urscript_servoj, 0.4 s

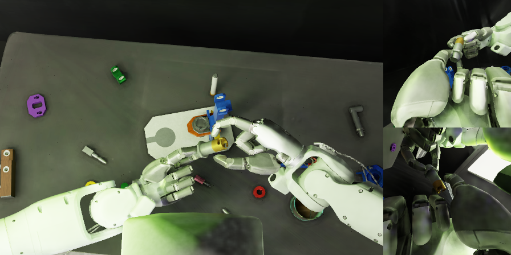R joints 63 -68 5 117 -52 -14 24, 362 -50 295, -11 97 -20, -99 -11 -3, 36, tips -53 -68 200, -50 -112 199, -29 -73 101, -9 -77 96, 10 -85 87. L joints 59 -56 -4 117 41 7 8, 358 -13 262, 33 -71 63, 7 -65 -76, 23, tips -44 80 195, -44 112 194, -23 80 98, -2 81 92, 15 86 84. Camera 175 2 1053, 28 0 -96, 0 -100 0
servoj([1.1075, -1.1923, 0.0811, 2.0433, -0.9007, -0.2486, 0.4242]) # right
rq_move(156) # right
set_thumb([-0.053, -0.068, 0.200]) # right
set_index([-0.050, -0.112, 0.199]) # right
set_middle([-0.029, -0.073, 0.101]) # right
set_ring([-0.009, -0.077, 0.096]) # right
set_little([0.010, -0.085, 0.087]) # right
servoj([1.0366, -0.9801, -0.0646, 2.0395, 0.7093, 0.1268, 0.1449]) # left
rq_move(192) # left
set_thumb([-0.044, 0.080, 0.195]) # left
set_index([-0.044, 0.112, 0.194]) # left
set_middle([-0.023, 0.080, 0.098]) # left
set_ring([-0.002, 0.081, 0.092]) # left
set_little([0.015, 0.086, 0.084]) # left

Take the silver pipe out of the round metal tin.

servoj([1.1075, -1.1925, 0.0811, 2.0424, -0.9007, -0.2490, 0.4233]) # right
rq_move(150) # right
servoj([1.0390, -1.0409, -0.0644, 2.0905, 0.7097, 0.1307, 0.1372]) # left
rq_move(255) # left
